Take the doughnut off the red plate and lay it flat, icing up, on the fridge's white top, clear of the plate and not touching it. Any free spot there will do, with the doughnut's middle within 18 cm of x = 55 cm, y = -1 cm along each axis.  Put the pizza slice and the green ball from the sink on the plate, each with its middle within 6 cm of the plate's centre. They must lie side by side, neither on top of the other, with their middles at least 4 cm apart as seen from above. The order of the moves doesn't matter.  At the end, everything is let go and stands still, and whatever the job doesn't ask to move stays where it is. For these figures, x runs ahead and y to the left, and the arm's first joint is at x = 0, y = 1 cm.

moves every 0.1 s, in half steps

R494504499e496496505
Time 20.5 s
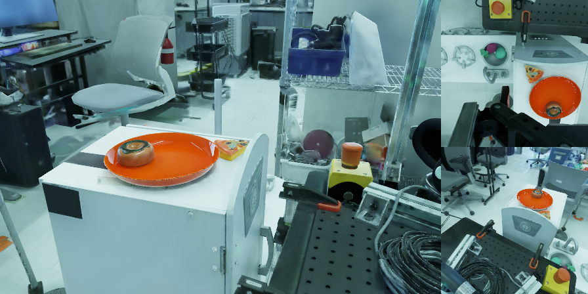C524 R537490395493600506472503404088e640430323

R472512498493498501500e483488521
R443528494486494502500e463476544
R404548491478492505500e435462573
R371568491471492504500e402452597
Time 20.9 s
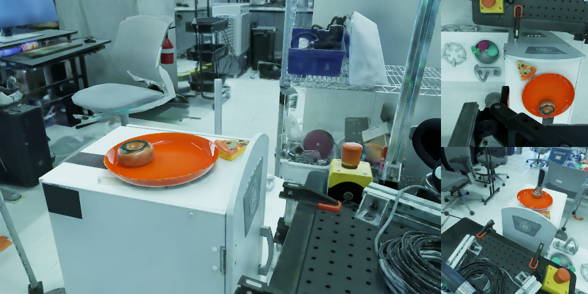C524 R530494393491600500474497404088e636428328

R346586492468492502500e366448611
R330604493468494498500e329452610
R322624496472496493500e296462599
R320642499478500489500e271478578
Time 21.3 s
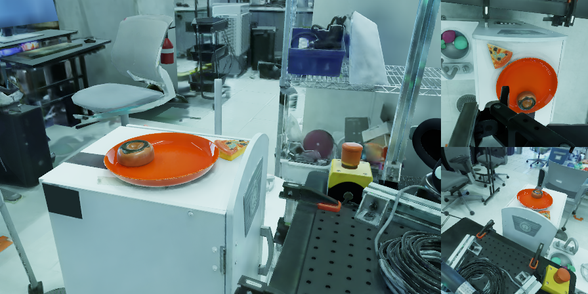C524 R507511389490598483476481405088e617422342

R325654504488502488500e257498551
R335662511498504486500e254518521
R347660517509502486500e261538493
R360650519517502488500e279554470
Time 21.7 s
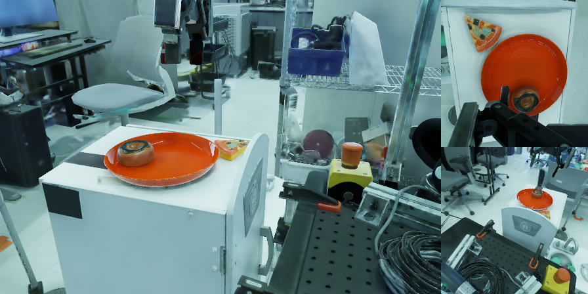C524 R486535388496598481471481406088e585423346

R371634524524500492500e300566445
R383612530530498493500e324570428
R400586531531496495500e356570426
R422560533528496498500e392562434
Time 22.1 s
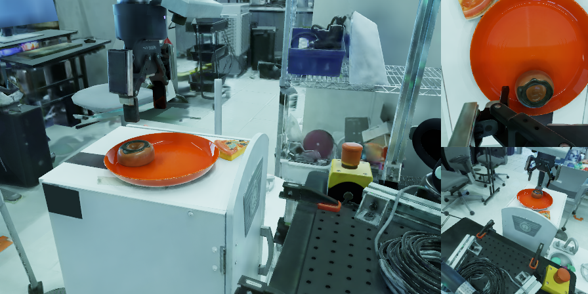C524 R471553389500600493470494405088e562431339

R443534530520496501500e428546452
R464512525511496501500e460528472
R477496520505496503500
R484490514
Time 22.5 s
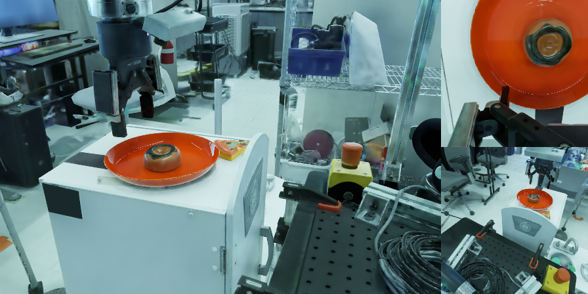C524 R467557391501600500471500404088e555436334

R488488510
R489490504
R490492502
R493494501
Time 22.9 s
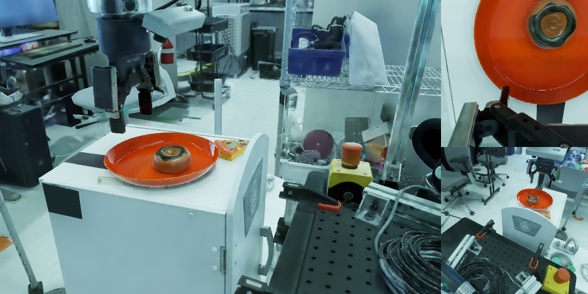C524 R466556392500600500472500404088e555436334

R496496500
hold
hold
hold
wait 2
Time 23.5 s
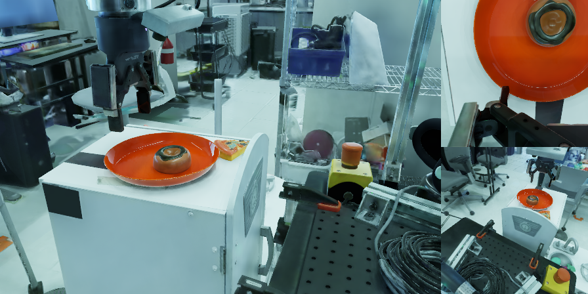C524 R466556392499600500472500404088e555436333

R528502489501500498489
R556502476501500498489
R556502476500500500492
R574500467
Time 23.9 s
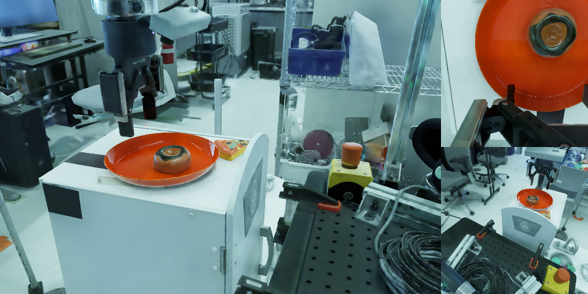C524 R469557391501600501473501404077e557435332

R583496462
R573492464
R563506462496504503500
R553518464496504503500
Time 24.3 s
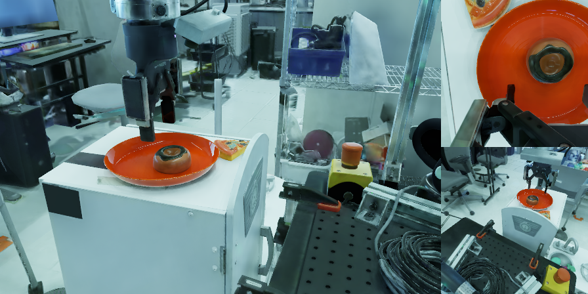C524 R478558388501600501473501404077e562431333

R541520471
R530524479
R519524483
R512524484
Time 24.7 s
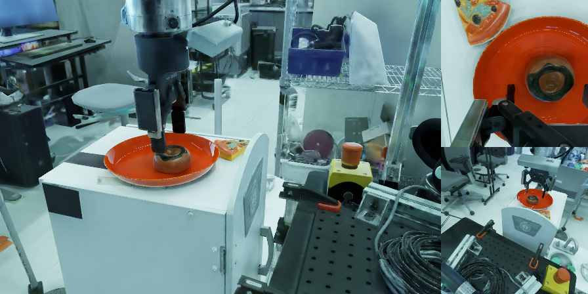C524 R481562387501600501473501404077e563431333

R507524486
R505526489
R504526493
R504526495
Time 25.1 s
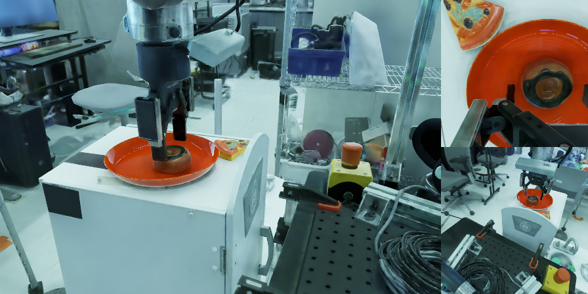C524 R481564385501600501472501404077e562431332

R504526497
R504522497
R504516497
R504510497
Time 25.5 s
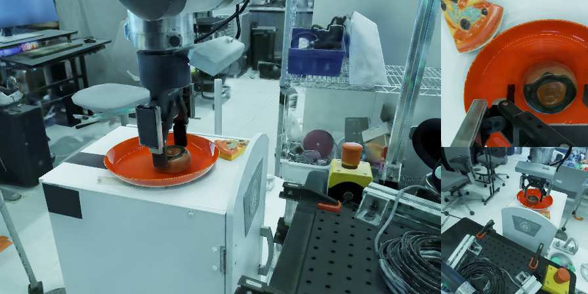C524 R482567386501600501472501404077e560432332

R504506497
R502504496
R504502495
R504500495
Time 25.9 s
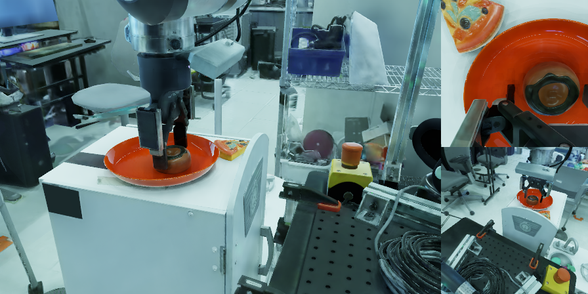C524 R482568386501600501472502404077e560433332

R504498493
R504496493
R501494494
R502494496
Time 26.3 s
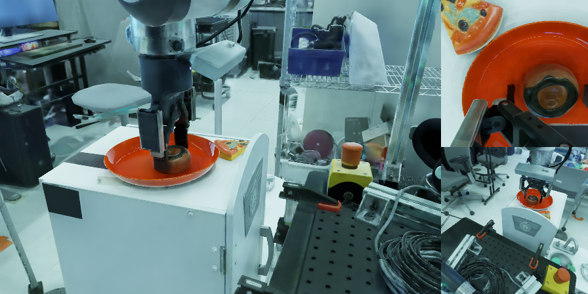C524 R482568385500600501472501404077e560432332

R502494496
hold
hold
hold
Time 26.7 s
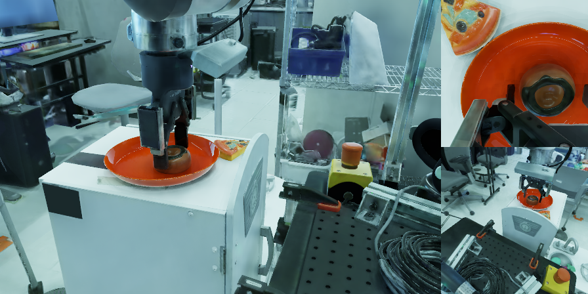C524 R482567385500600500472500404077e561432333

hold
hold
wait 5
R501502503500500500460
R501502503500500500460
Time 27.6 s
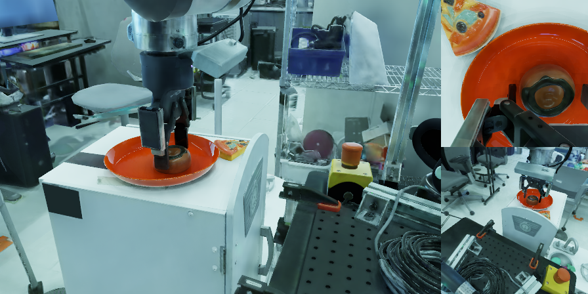C524 R482567385500600500472500404069e561432333

R501502503500500500460
R499502502500500500460
R499502502500500500460
R499502502500500500460
